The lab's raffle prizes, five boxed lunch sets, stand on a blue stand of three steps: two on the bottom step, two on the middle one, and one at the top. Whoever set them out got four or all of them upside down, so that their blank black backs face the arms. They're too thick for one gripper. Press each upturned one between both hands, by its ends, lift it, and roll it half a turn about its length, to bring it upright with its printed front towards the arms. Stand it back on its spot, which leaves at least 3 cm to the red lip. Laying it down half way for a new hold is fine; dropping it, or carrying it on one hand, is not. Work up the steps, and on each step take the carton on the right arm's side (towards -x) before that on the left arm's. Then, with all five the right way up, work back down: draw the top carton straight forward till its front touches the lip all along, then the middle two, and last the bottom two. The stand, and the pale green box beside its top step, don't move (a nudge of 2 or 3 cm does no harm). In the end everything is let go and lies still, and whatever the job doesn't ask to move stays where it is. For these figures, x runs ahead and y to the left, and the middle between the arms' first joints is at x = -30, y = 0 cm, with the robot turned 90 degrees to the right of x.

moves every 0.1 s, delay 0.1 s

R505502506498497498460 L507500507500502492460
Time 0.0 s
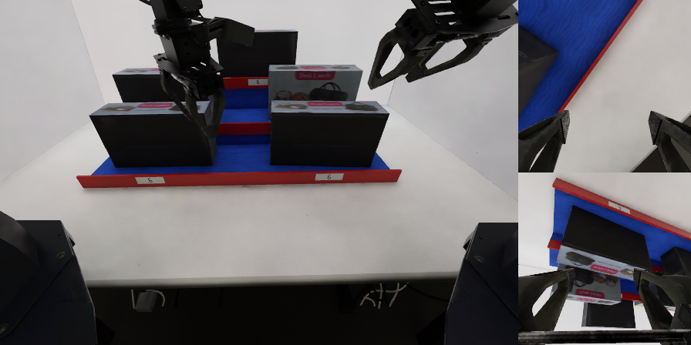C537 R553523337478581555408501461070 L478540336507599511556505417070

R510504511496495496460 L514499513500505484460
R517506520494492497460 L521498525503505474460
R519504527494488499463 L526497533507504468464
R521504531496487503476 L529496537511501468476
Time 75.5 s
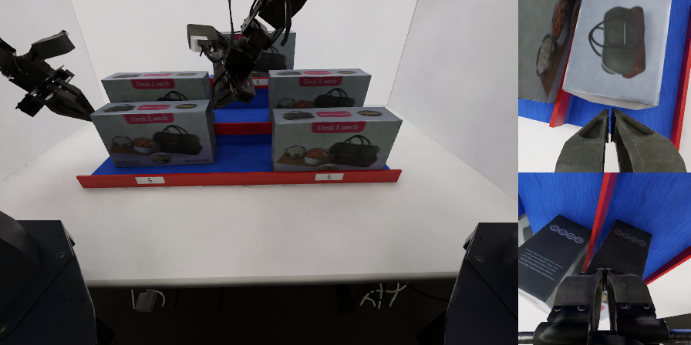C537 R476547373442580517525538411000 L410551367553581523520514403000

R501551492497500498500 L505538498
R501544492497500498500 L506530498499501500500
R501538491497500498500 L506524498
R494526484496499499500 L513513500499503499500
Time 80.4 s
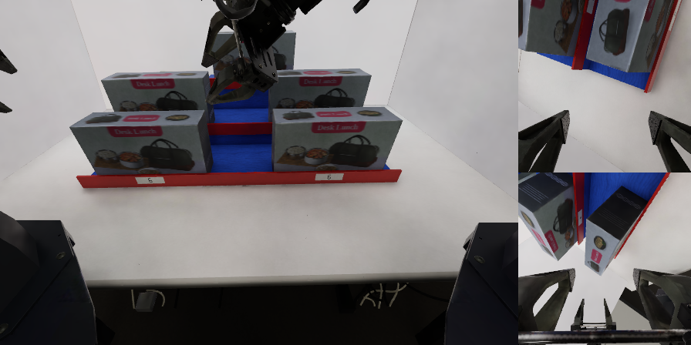C537 R482523342429565527518554418070 L406524338516579559521556420070

hold
hold
hold
hold
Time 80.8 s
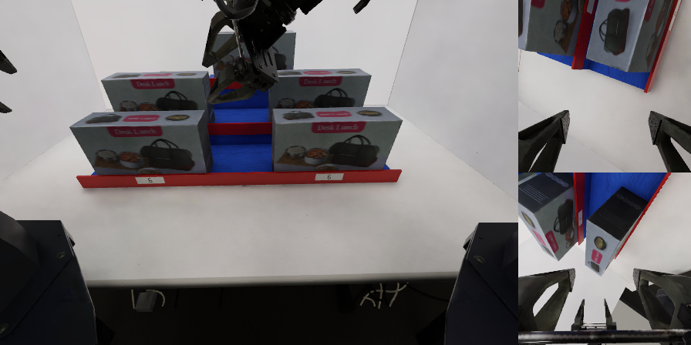C537 R482523342429565528518554418070 L405524338516579559521556420070

hold
hold
hold
hold
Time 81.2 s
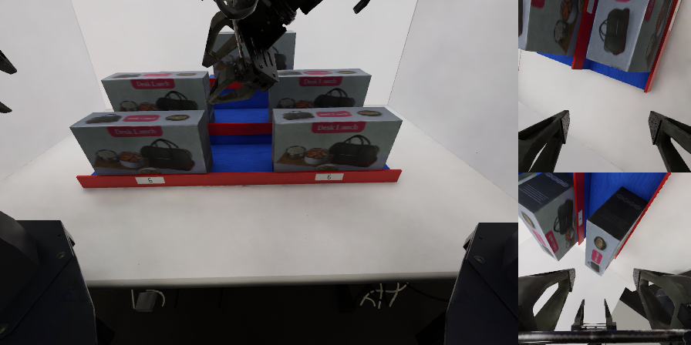C537 R482523342429565528518554418070 L405524338516579559521556420070

hold
hold
hold
hold
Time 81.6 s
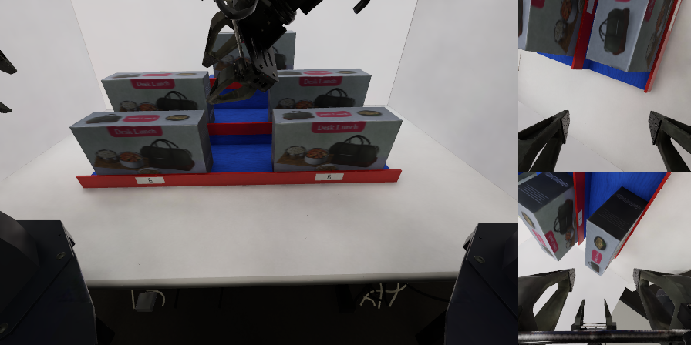C537 R482523342429565528518554418070 L405524338516579559521556420070

done
